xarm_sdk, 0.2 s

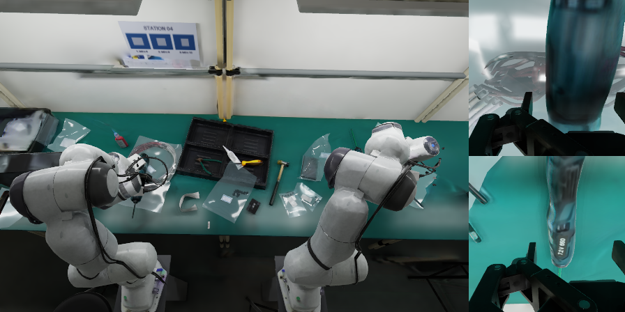R 478 -729 134, 30 0 -95, 0 100 0, 82. L 414 423 31, 19 1 -98, -4 100 0, 88. Camera -99 -24 1189, 50 -2 -87, 0 -100 2
right.set_servo_cartesian([478.4, -729.1, 133.9, -179.9, 17.3, -179.8])
right.set_gripper_position(793)
left.set_servo_cartesian([414.1, 423.2, 30.7, 179.7, 10.8, -177.8])
left.set_gripper_position(845)

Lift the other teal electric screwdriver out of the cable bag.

right.set_servo_cartesian([477.7, -730.4, 133.6, -179.9, 17.2, -179.8])
right.set_gripper_position(788)
left.set_servo_cartesian([413.2, 423.0, 32.6, 179.8, 11.0, -177.9])
left.set_gripper_position(850)
